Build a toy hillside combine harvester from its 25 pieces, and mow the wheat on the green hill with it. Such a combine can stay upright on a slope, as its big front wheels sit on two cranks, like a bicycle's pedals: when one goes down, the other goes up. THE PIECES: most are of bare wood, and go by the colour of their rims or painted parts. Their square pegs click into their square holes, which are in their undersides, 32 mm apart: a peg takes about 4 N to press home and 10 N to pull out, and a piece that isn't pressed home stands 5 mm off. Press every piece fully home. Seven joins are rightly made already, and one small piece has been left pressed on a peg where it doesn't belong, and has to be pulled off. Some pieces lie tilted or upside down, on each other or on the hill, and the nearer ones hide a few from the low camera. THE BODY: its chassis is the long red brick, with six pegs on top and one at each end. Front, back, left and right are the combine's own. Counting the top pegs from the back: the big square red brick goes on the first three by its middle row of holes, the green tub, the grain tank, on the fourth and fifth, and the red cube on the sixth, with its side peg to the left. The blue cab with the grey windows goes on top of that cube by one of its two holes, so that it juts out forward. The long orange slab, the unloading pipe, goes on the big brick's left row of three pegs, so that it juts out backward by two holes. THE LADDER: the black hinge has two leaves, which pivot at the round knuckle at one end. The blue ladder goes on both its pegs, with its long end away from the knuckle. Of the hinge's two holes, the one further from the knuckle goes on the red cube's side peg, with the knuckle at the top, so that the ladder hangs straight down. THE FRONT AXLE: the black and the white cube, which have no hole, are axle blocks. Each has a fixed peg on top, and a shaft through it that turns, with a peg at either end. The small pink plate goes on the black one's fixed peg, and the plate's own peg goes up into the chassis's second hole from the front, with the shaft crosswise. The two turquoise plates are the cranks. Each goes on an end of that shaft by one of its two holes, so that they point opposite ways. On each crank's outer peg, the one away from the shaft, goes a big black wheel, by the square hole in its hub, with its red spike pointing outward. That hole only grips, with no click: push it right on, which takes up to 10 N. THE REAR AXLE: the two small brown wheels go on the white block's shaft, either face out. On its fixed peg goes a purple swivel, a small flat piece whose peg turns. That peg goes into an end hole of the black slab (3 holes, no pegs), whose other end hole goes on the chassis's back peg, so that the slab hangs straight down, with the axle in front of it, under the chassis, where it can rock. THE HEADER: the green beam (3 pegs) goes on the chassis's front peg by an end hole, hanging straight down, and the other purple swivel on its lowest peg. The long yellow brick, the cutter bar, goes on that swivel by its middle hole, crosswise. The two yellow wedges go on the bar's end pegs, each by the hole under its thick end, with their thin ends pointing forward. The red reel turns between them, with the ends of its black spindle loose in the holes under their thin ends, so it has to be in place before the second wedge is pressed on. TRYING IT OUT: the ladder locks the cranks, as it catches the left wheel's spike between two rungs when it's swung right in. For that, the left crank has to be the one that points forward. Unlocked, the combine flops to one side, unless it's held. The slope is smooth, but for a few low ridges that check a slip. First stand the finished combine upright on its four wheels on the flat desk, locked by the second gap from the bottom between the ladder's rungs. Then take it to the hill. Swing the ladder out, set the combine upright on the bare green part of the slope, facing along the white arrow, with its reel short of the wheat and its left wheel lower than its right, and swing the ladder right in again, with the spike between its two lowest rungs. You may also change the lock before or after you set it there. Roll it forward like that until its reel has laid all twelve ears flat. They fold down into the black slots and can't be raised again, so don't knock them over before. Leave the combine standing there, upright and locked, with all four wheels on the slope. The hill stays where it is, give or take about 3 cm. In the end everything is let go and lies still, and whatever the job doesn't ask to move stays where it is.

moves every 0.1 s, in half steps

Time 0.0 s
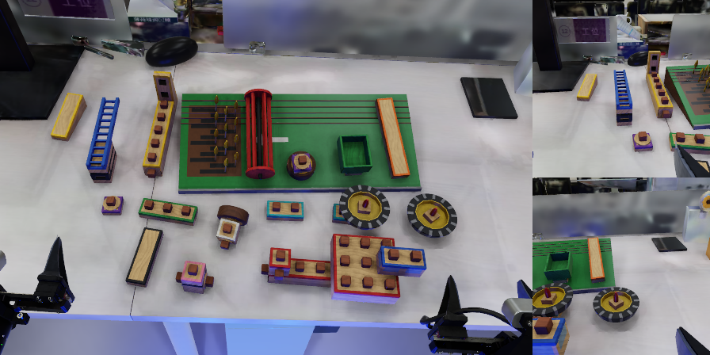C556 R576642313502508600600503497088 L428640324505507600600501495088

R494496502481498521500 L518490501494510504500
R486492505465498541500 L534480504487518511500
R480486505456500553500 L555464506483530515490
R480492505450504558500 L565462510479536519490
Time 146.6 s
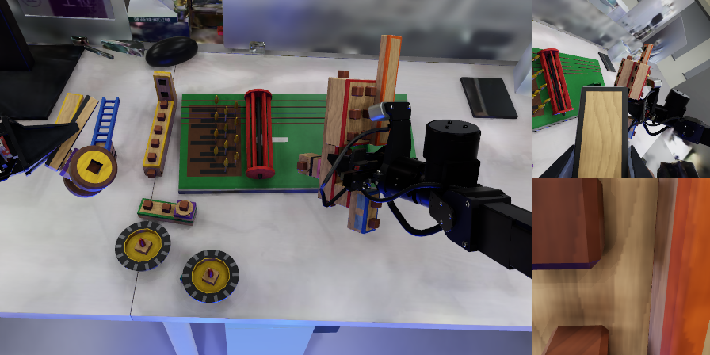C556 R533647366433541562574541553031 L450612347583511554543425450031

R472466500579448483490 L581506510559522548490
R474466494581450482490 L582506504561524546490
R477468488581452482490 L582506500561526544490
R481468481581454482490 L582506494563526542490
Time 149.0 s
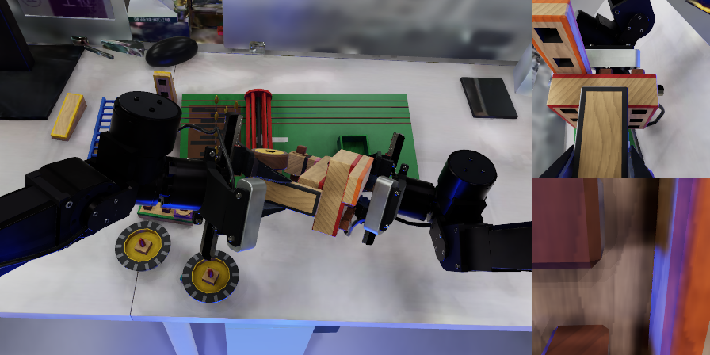C556 R528645355405503531518425563031 L512623332592535516482575436031

L502492500
L502494498
L502496498
hold
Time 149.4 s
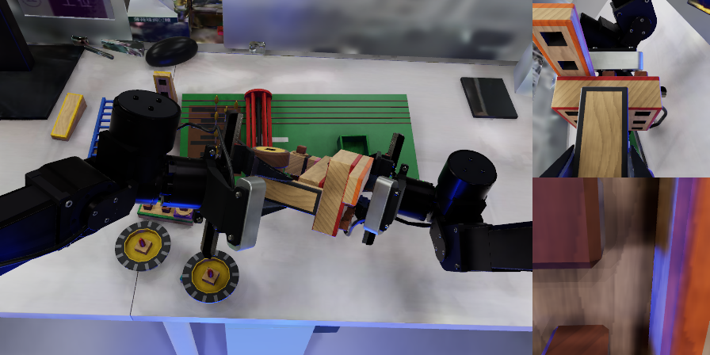C556 R528645355405503531518425563031 L512622332593534515482575437031

hold
L498500504
L497502508
L497504508
L498506506
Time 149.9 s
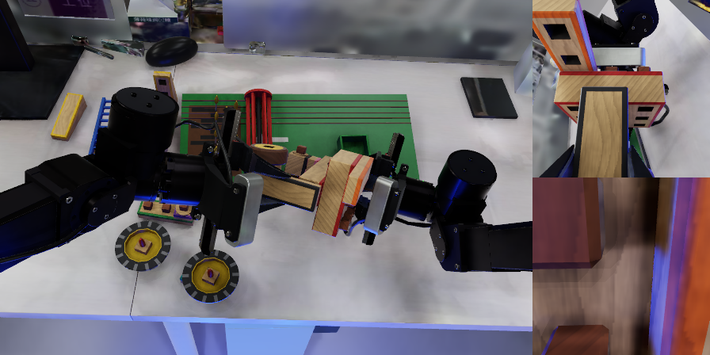C556 R528645355405503531518425563031 L511623333593534515483575437031

L500504502
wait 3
L500502502
L500504502
L502504502
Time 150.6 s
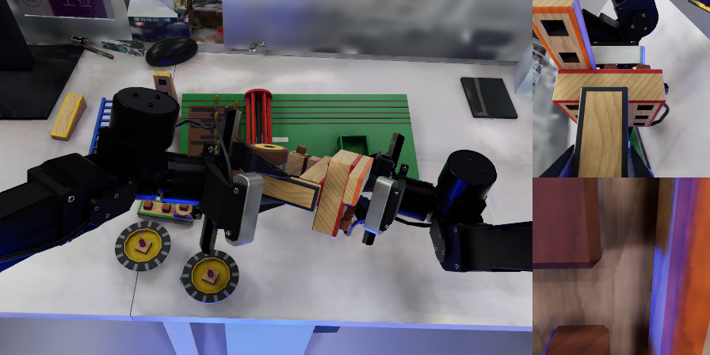C556 R528645355405503531518425563031 L511623334593534515483575437031

L502502504
L500504504
L500502504
hold
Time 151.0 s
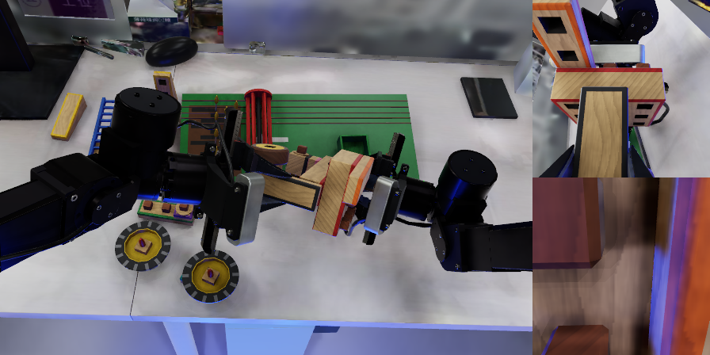C556 R529645355405503531518425563031 L512624334593534515482575437031

hold
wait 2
L502502504500498502490
L504504506
R498498498 L501510510
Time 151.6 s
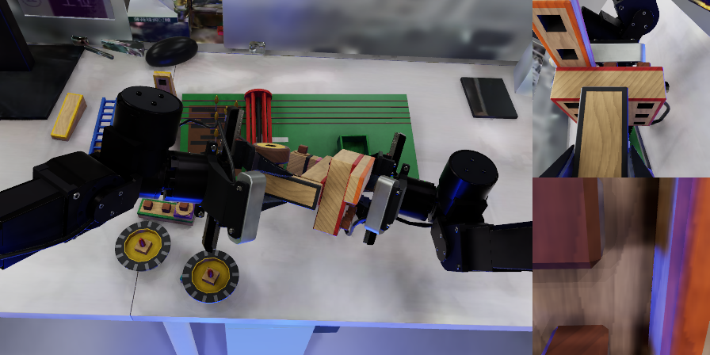C556 R529645355405504531518425564031 L512624335593534515482575437031

R496496496502498500490 L499514512496498502490
R496496496 L499510508
R494492494504496500490 L499510508502496502490
R491490493504494500490 L497514510506492504490
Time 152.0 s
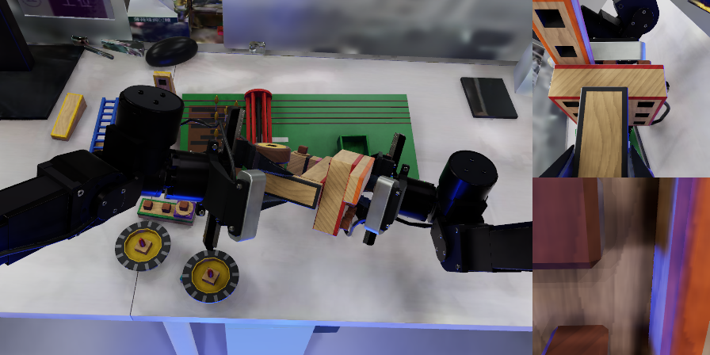C556 R529645355405504531518425564031 L512625336593534514482575437031

R491490491504494500490 L497518512504488506490
R489488489506492500490 L495520514501484510490
R489484487508490499490 L493522515497484512490
R487482485508490499490 L491526515491486515490
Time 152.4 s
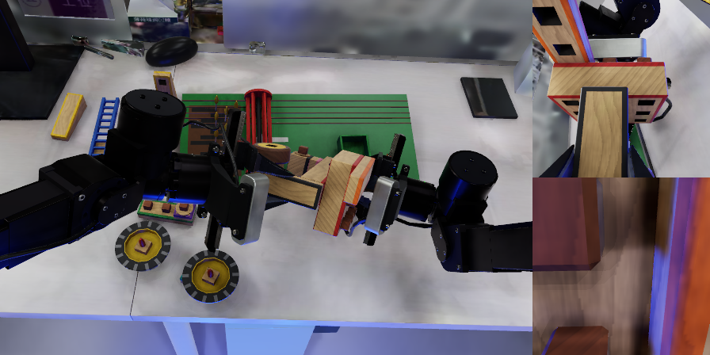C556 R529646355405504531518425564031 L512625336592535516482576437031

R485480483508488501490 L491526517489490513490
R483478481508486501490 L491530519489492509490
R483476479510486501490 L491534519494492506490
R483476479510484501490 L489534519498492504490
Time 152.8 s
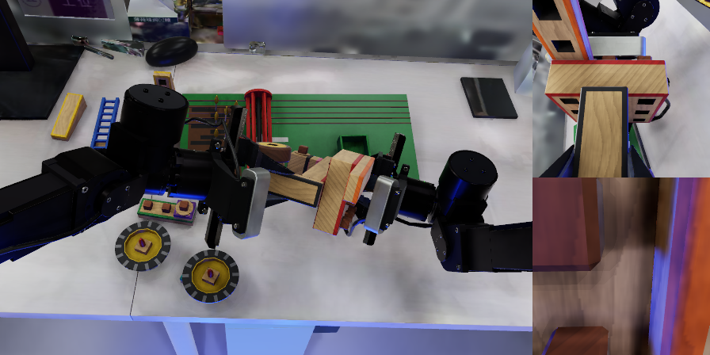C556 R529645355405504532518425564031 L513626337592535515482575436031

R480474475512482501490 L489536517500488506490
R478472473512482501490 L487538519501484510490
R476470470512480501490 L485538521499478516490
R476468470510478503490 L484540523497474520490
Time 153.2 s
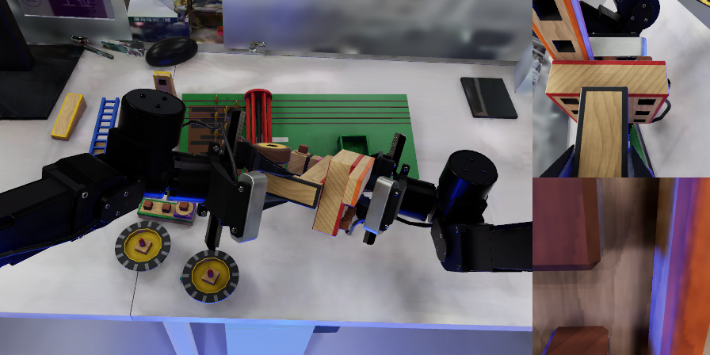C556 R529645355405504532518424563031 L512626336593534515483576437031

R474468468512478503490 L482544525492476523490
R474466466512476503490 L480548527487478521490
R471466464512476501490 L480556529485480519490
R471466462516474501490 L482562529485482517490
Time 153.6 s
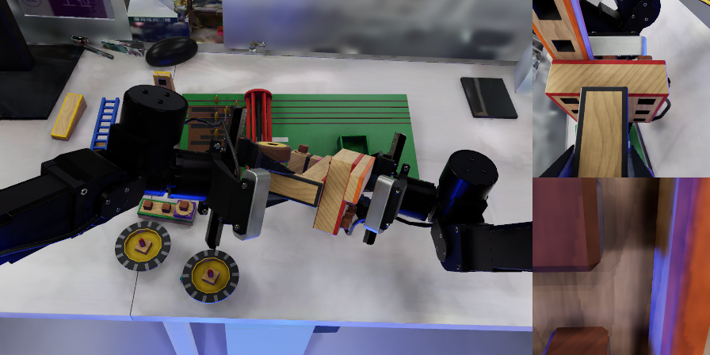C556 R529645355405504532519425564031 L513625337592536516482575436031

R500500500500500500490 L500500500500500500490
R500500500500500500490 L500500500500500500490
R498496498 L498506502
R498496498 L498506502
R498498500 L498504500
R500500502 L496502498
L496502498
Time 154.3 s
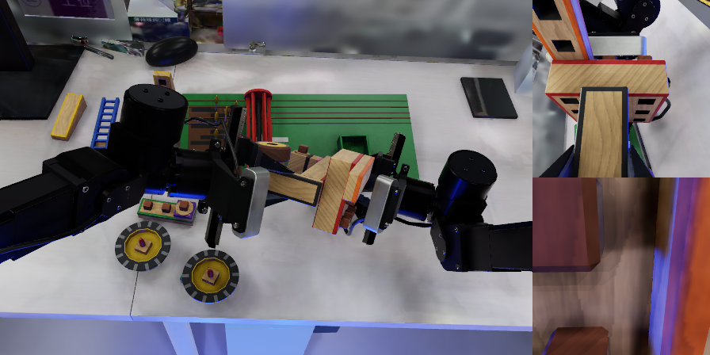C556 R529646356405504532519425564031 L513626337592536515482574436031

L496502498
L498502498
hold
L496500498
L496500498
L498502496
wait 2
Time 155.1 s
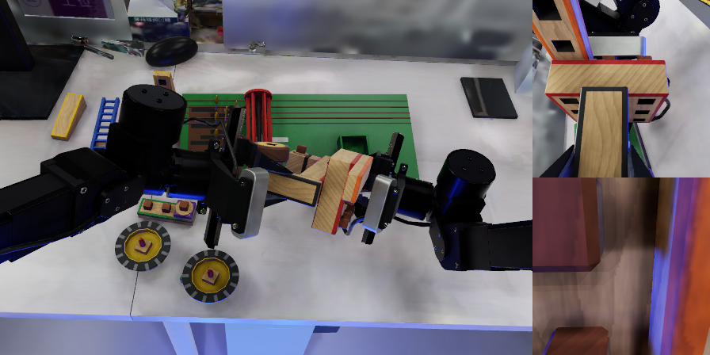C556 R528646356405504531518425564031 L512626337592536516482574436031

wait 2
L500502500498500500519
L500502500498500500519
L500502500500500500516
hold
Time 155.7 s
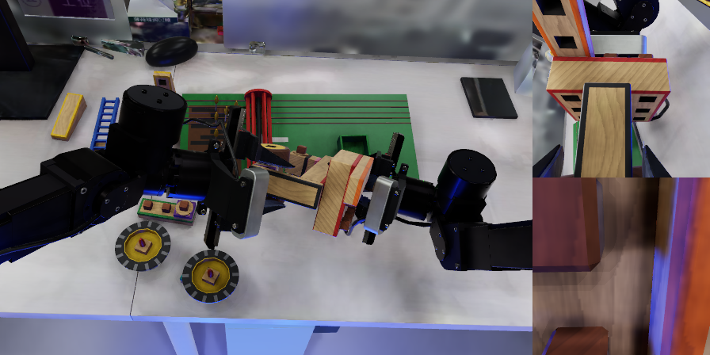C556 R529645355405504530517424563031 L512626337592536516482574435049

R500500504
R500502504
R502500504
R500500504 L474490496
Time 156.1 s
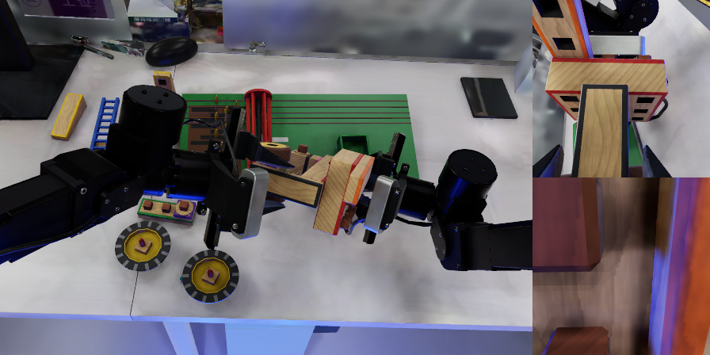C556 R529645356405504531518424563031 L511626337592536516482574435049

L447480492
L433474489
L435478484
R490502503486504505490 L463492487
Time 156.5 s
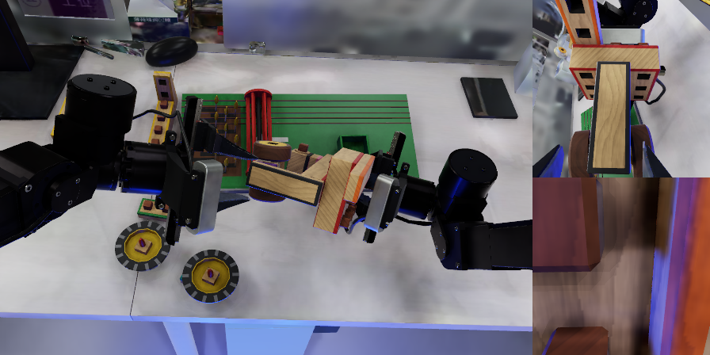C556 R529645356405504532519426564031 L500620335592535517483575436049

R480500507476506508490 L487502491
R469498514463510515490 L500506494
R463496517453514519490 L500504496
R459492521444518526490
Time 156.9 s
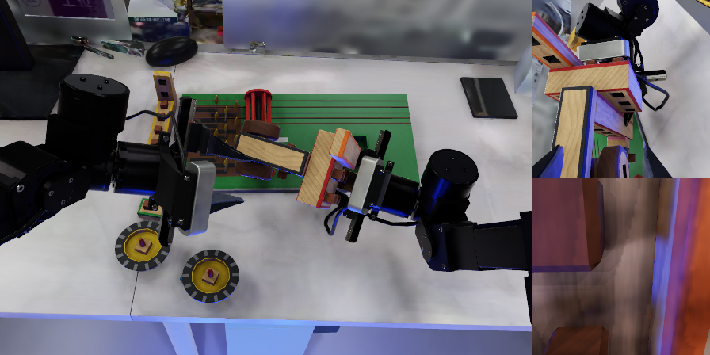C556 R523646359408505538530447580031 L499621335592536516483575436049

R455488521440520530490
R457484521440520534490
R459482519440520536490
R463476517445522540490 L495512516495494508500
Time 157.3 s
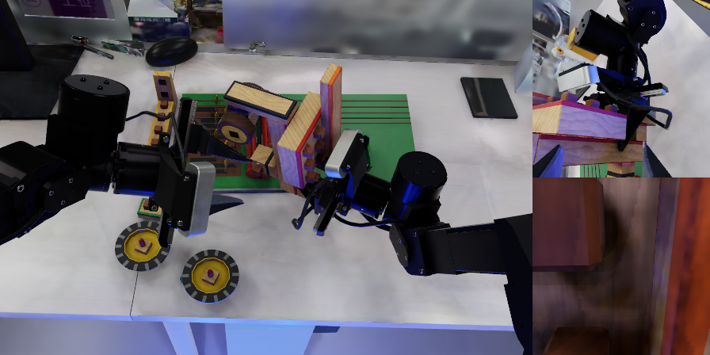C556 R514646362412505548548492588031 L499621335592536516482574435049

R465470512447524542490 L488524533489488515500
R470458506451526543490 L475540550483480521500
R476450500453528545490 L468552556482476527500
R488436495459530549490 L456562561478472534492
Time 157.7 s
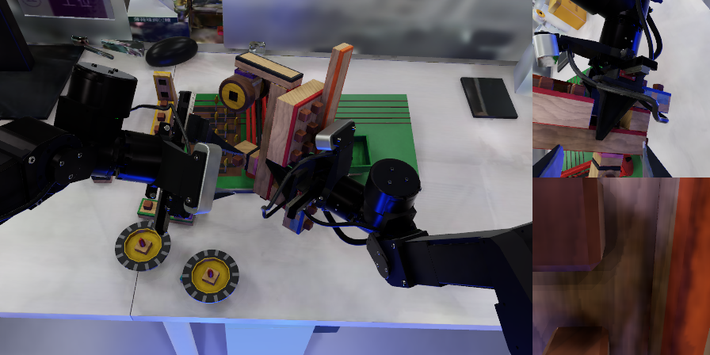C556 R508643362421505561558538572031 L495628343584550521480564426048

R495434488463532551490 L446570564477470538492
R509430481466534554490 L428582561471470546493
R518426475470536556490 L414588558467470550500
R534424468474538558490 L401590543464472555500
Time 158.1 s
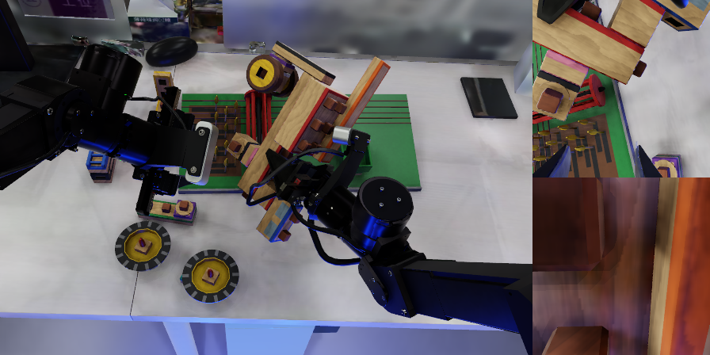C556 R509635357436502577554573543031 L482643355562575523481542412040

R545426461478542558490 L394590529462474557500
R561432452480542560490 L395580511462480553500
R569438447484542559490 L398570501463484549500
R578448444488542561490 L411558492467488542500
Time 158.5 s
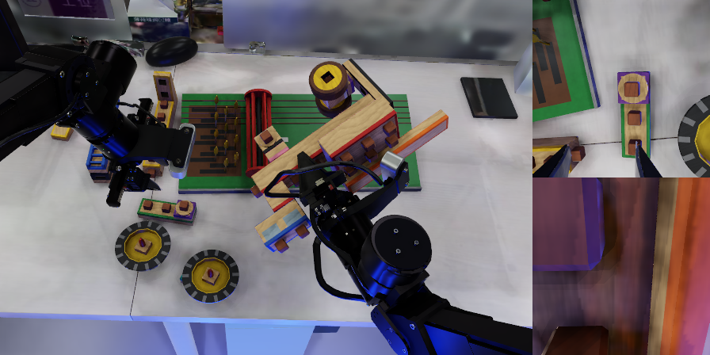C556 R520627347460498591531594516031 L463657359533594509484515402040

R582458442490542561490 L421550489471492538500
R578468444492538557490 L445550488478494528500
R575476449496534552490 L465550488485498519500
R563484456499528544490 L481532491493500511500
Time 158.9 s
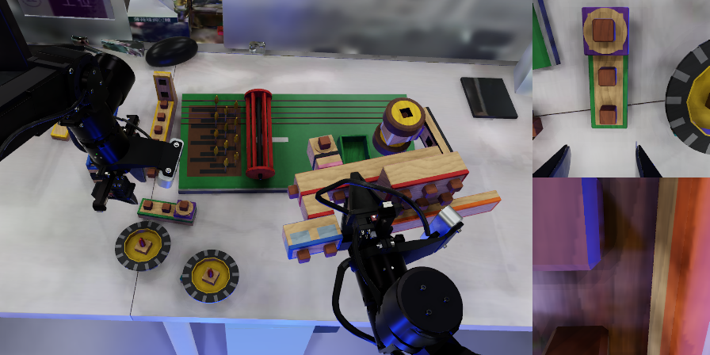C556 R534623336485495599500600505031 L455665357519598497486500401040

R556490462501524538490 L490514497496500506500
R544492469502518530490 L494504500
R538494473502514524490 L494502500
R521494485503508512490 L494502500
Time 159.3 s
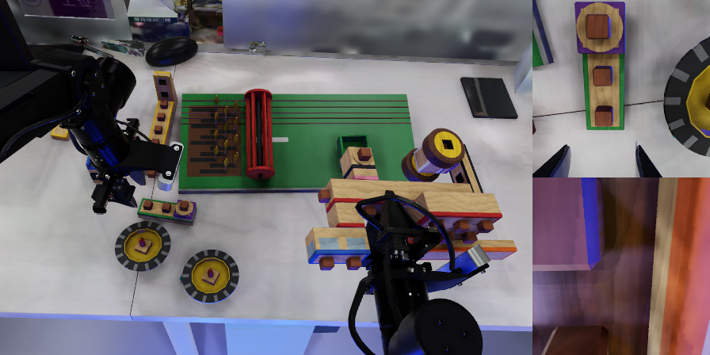C556 R541623331497494600482598505031 L454666357519598497486499401040

R508494493 L494502500
R500492498 L494502498
R500492498 L496500498
R500492498
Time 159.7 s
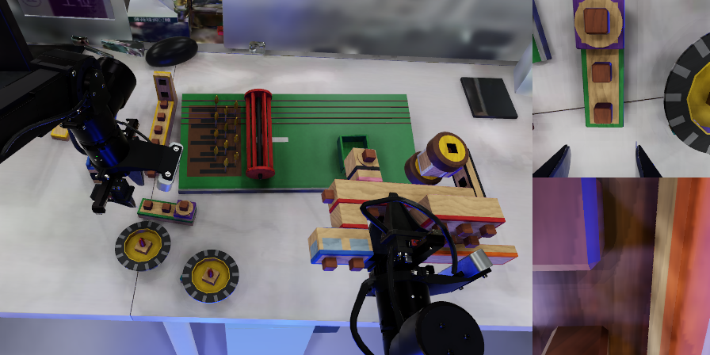C556 R542623330498494600480598505031 L454666357517598496486499401040

R500492498
R500492498
R500494500
R500496500
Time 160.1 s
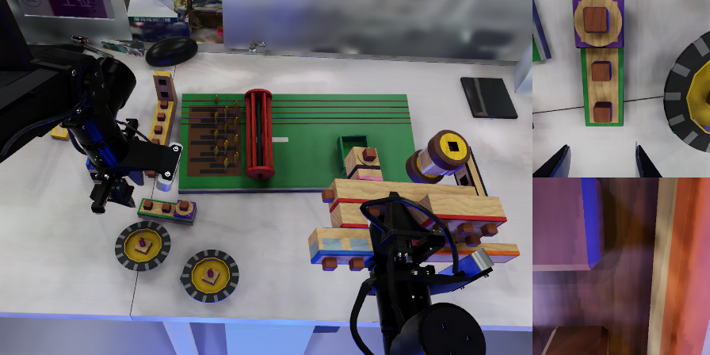C556 R542622330498493600481598507031 L453666357517598496486499401040

hold
hold
hold
R491500511498502502490 L506516502
R479500519496506504490 L510532503502500500500
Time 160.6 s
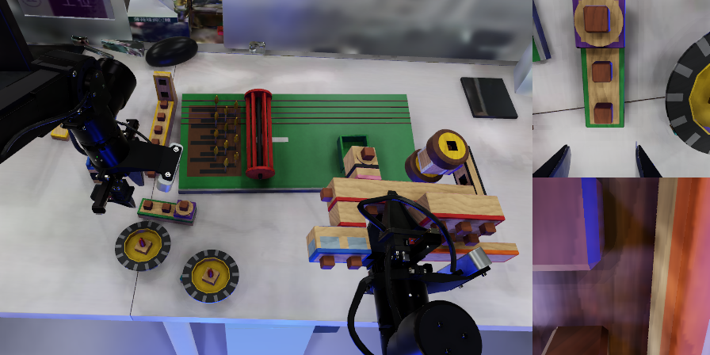C556 R541623331499494600482598506031 L454668357517599496486499401040

R466498530495510508490 L510540503
R460498535493512513490 L512540503
R451506539493516515490 L510532503
R443516542491520515490 L508528501
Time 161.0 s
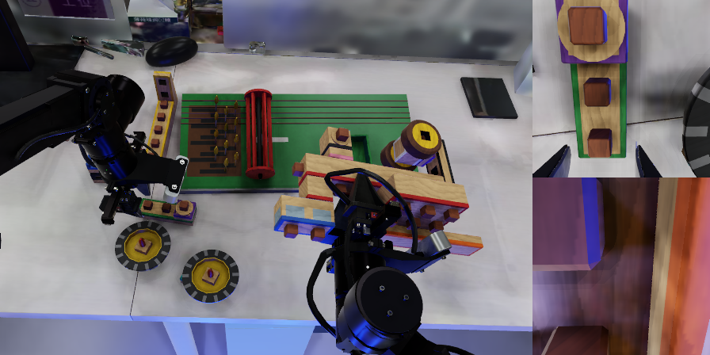C556 R531623339508498600476597504031 L455675357517599497485499401040

R434526539489520515490 L506520502
R434530533489522517490 L504516502
R439536522491522513490 L504508500
R449538516491520509490 L504504500
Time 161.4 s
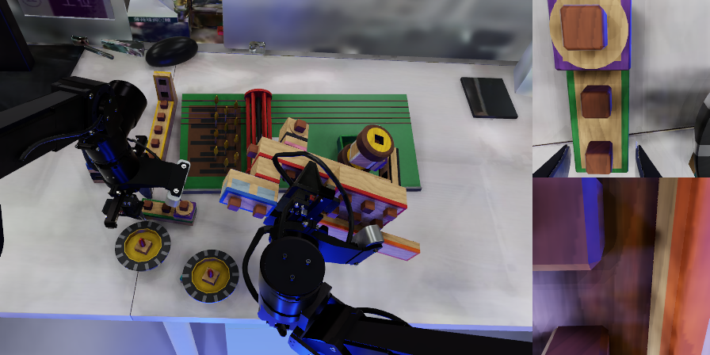C556 R517628345519503598468595503031 L455677357517599497485499401040

R464534508492518507490 L504502500
R472530506494516506490
R488520501496510502490 L502502500502500500460
R502510498496506500490 L504502500502500500460
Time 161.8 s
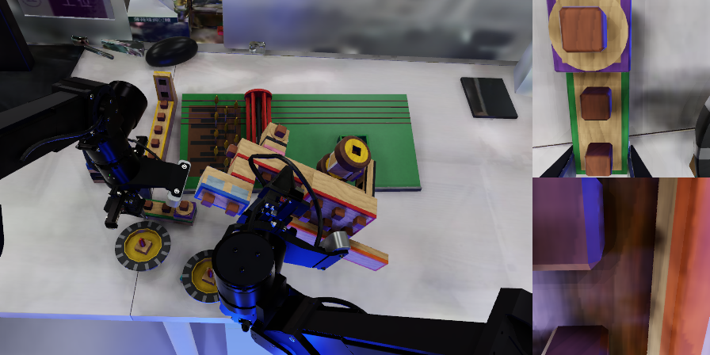C556 R511632346524506597464593503031 L455677357517599497485500401031

R508504499498506498490 L502500500500500500470
R508502499498506498490 L502500500500500500470
R508502499498506498490 L502500500500500500470
R508502499498506496490
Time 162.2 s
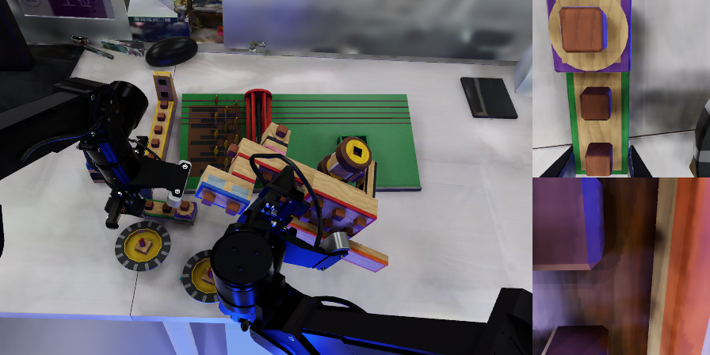C556 R512632346525506597464593503031 L456677357517599497485500401031

R506504500
R504502500 L500484500500498498490
L502468500
L512454499497484490490
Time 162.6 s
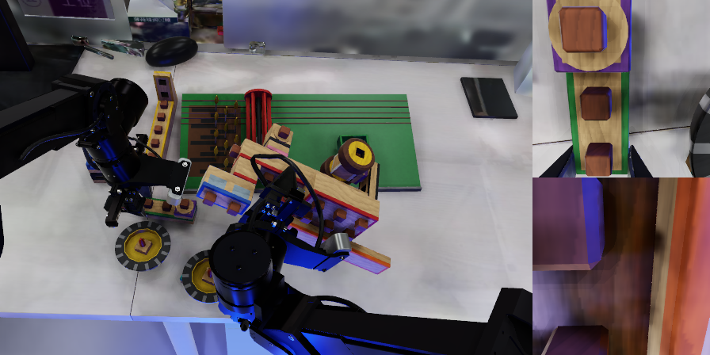C556 R512632346526507596465594503031 L456676357517599497486499401031

L522448500497470482490
L538444499490456471490
L546442499487446463490
L548440497481440459490
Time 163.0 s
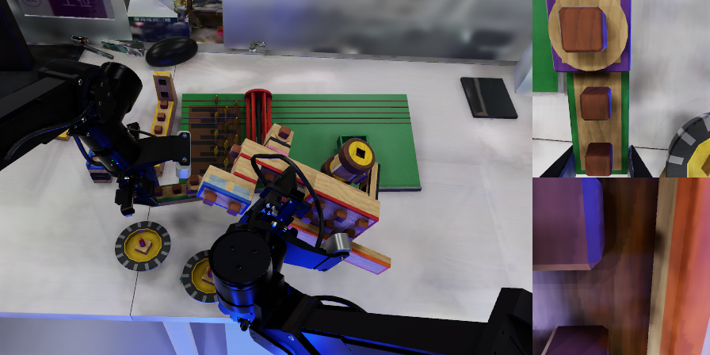C556 R512632346527507596465594503031 L463666357533594498515493401031

L550438499477438457490
L550438499473440458490
L550432499471442456490
L546428497467446454490
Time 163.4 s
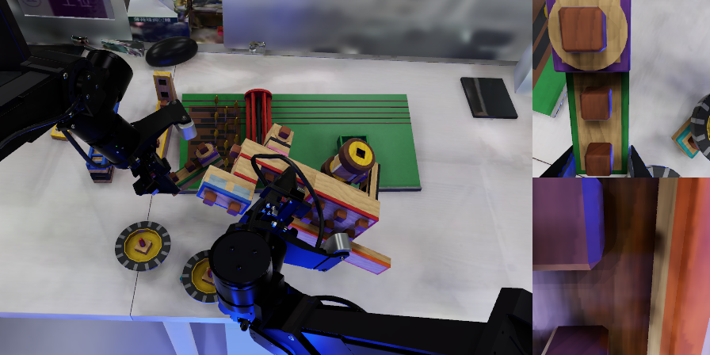C556 R512632346527507596465594503031 L471656356555583500546469417031

L544426497465448454490
L542424493459452455490
L540420493457456455490
L537416489453460453490
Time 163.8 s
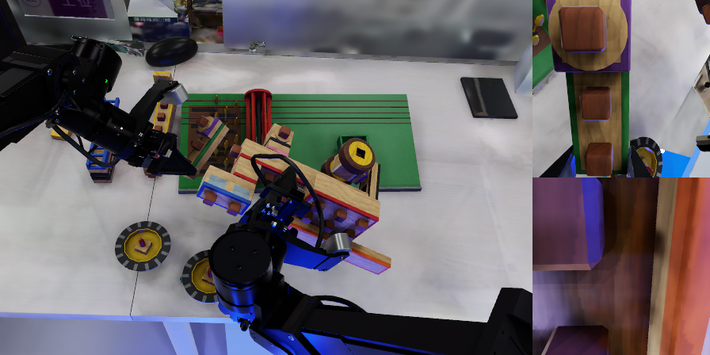C556 R512632346527507596465594503031 L478644355574567500556437446031

L533412488451462453490
L531414484449470455490
L529416484451474459490
L529426482455482465490
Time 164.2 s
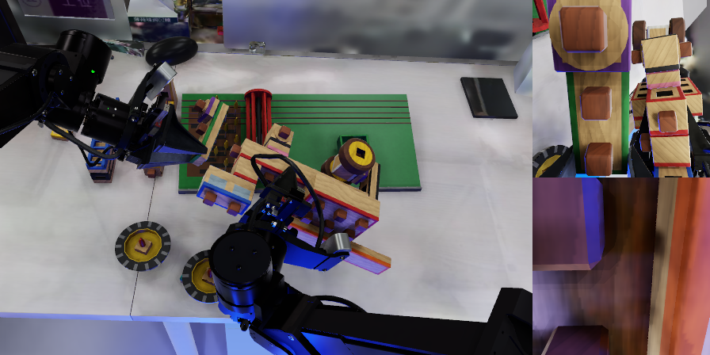C556 R512632346527507596465594503031 L484631353588547499546413481031

L527434482462488469490
L533458484474494476490
L535476486487498485490
L526484492497500490490
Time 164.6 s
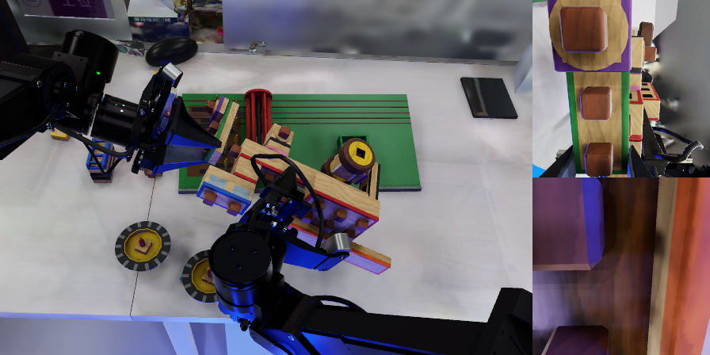C556 R512632346527507596465594503031 L489626350593538496538407498031

L514484497501500492490
L506484500504500494490
L504484500504502496490
L504486498504502496490
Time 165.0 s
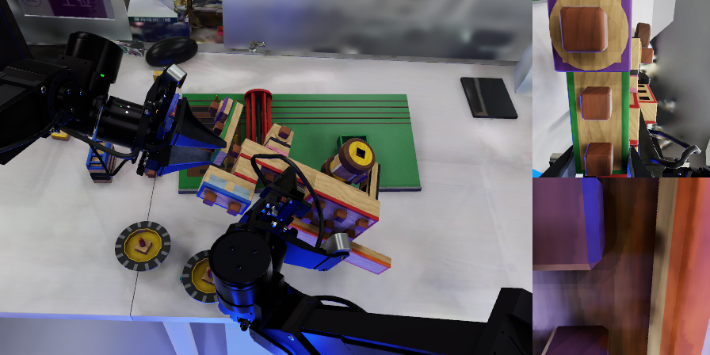C556 R512632346527507596465594503031 L491626350593537497537407499031

L502486498504502496490
L502488500504502496490
L502488498504502496490
L502488498504502496490
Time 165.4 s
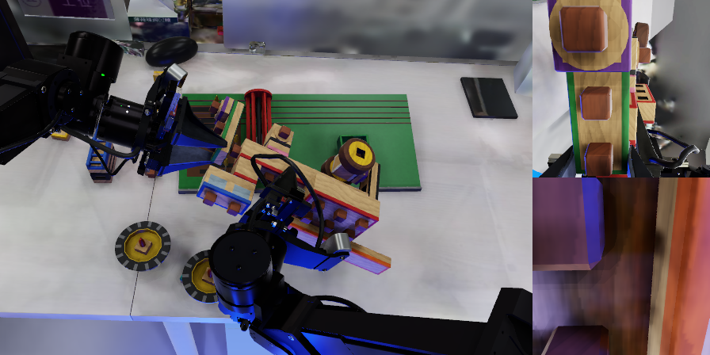C556 R512632346527507596465594503031 L491625350593536497536407499031

L502490498
L500496500
hold
hold
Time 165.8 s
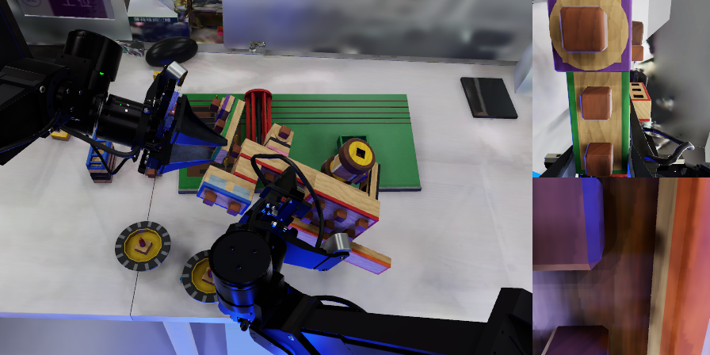C556 R512632346527507596465594503031 L491625349594535497535406498031

L502498500
L504498500
L504498502
hold
hold
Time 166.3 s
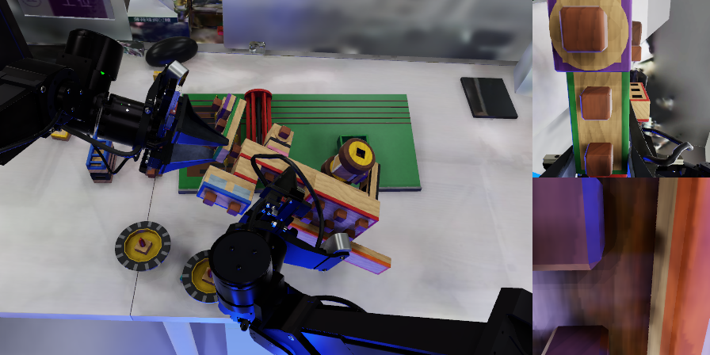C556 R512632346527507596465594503031 L491624349594535496535406497031

hold
hold
hold
L502502500
L504502500
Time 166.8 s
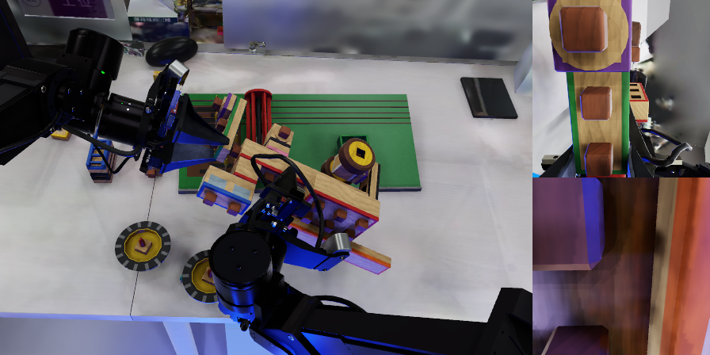C556 R512632346527507596465594503031 L492624350594535496535406497031

L504504500
L504506500
L504506498
L504506498
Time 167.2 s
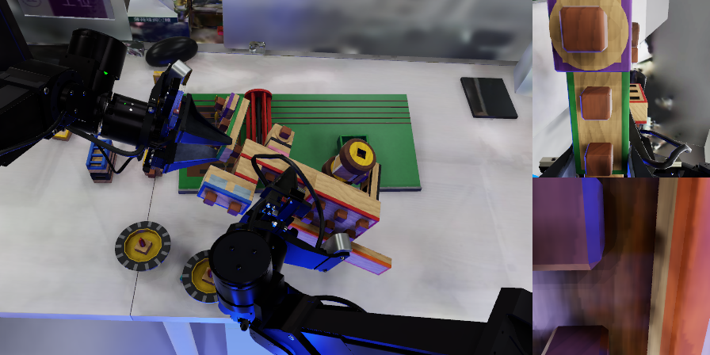C556 R513632346527507596466594503031 L492624350594534496534406497031

L502506498
L500506498
L500506498
L500506498
L500504498
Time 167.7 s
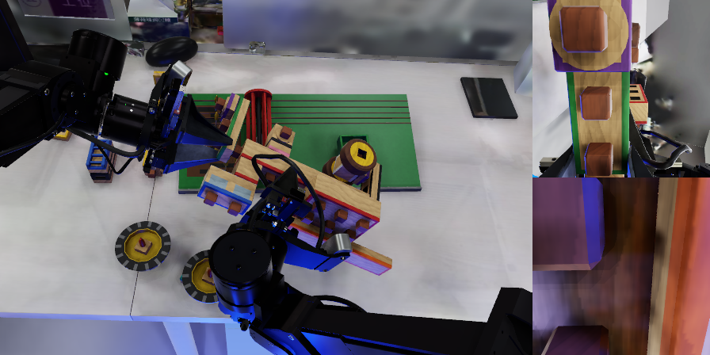C556 R513633346527507596466594503031 L493624350594534497534406497031

L500504498
hold
hold
hold
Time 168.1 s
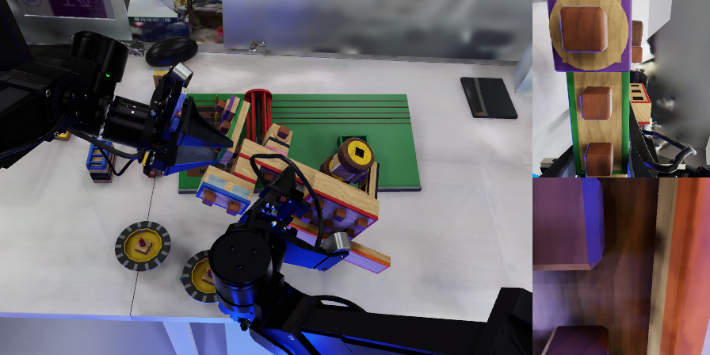C556 R512632346526507596465594503031 L493625349593535497535406498031

hold
hold
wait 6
L502500500
L504502500
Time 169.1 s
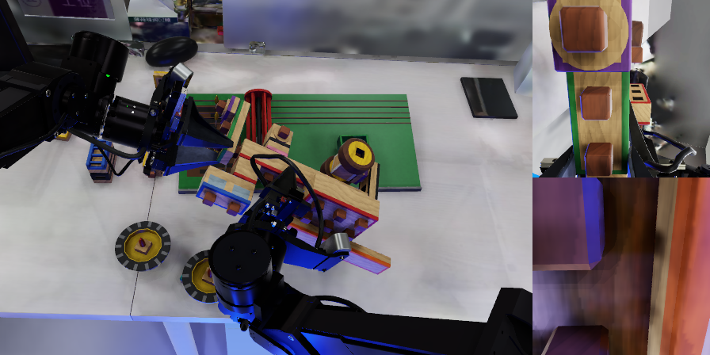C556 R512632346527507596465594503031 L493625349594535497535406497031

R496498500500498502490 L508504497
R490494501502494504490 L512506495498502500490
R488494501502494504490 L510506495
R482492501502492506490 L512508493
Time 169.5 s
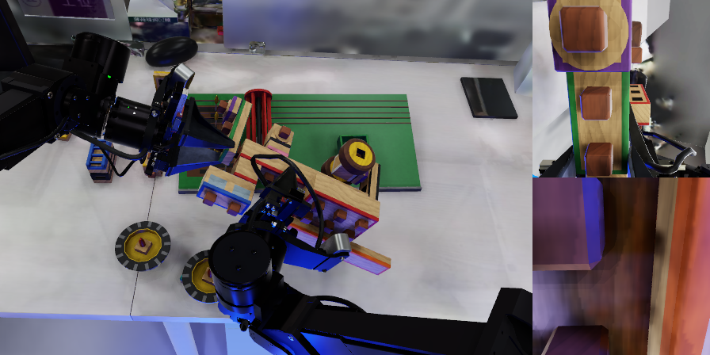C556 R512632346527507596465594503031 L493625349594534496534406497031

R478488502502488506490 L515510491496504500490
R476488502502488506490 L513510489
R470486502503486508490 L513512487494504502490
R466484502505482508490 L515514487494504502490
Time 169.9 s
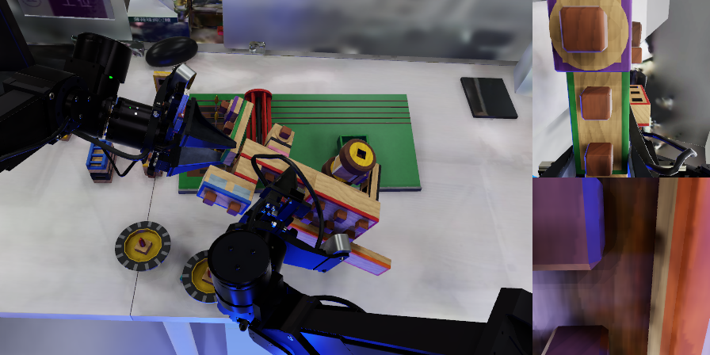C556 R512632345527507596465594504031 L494625349594534496534406497031

R466484502505482508490 L515514485494504502490
R460482503505480510490 L517514485492504503490
R458480503505480512490 L517516485492504503490
R456480503505478512490 L517516483492506501490
